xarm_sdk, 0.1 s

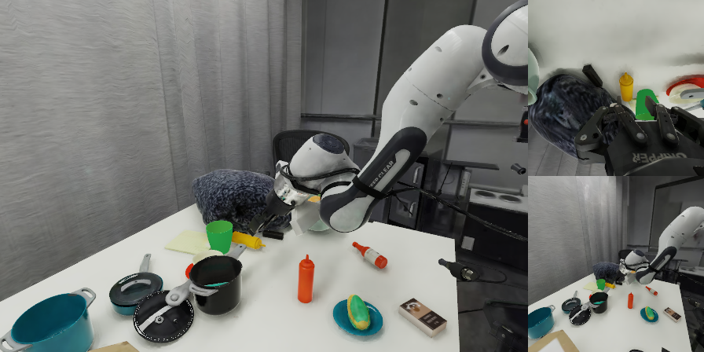R 780 -160 81, 60 -7 -80, 8 100 -3, 51. Camera 368 447 487, 51 -80 -32, -84 -54 -1
arm.set_servo_cartesian([779.8, -159.6, 80.7, -177.7, 37.1, 177.0])
arm.set_gripper_position(498)

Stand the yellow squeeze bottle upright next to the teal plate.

arm.set_servo_cartesian([775.0, -165.0, 62.4, -177.3, 35.9, 176.4])
arm.set_gripper_position(504)
